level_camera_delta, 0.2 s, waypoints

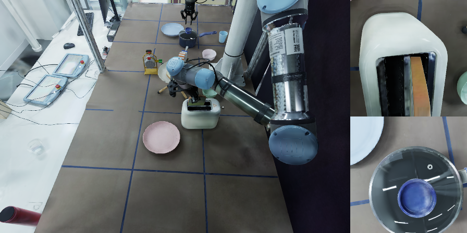R 117 790 1490, -1 100 0, 97 0 -23, 40. L 132 763 659, 42 88 22, -2 -23 97, 11. Camera 1008, 1 82 57, 100 -1 0

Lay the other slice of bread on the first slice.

R500500500500500500501 L484446529477491503499
